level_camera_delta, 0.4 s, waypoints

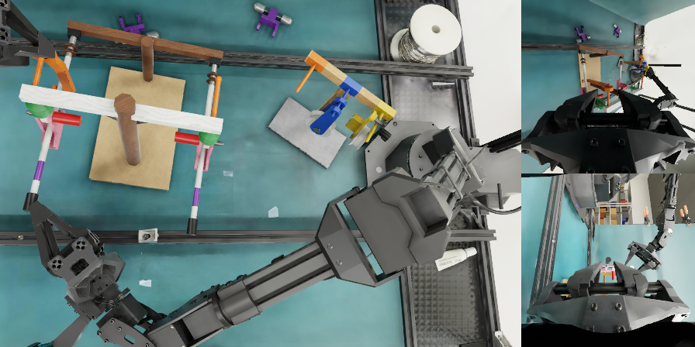R -136 607 72, -70 1 71, -1 -100 1, 25. L -146 509 242, 70 69 19, 71 -70 -6, 44. Camera 758, 22 95 22, 98 -22 0

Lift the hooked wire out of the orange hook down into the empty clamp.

R490499509501500500501 L508507504500500500499
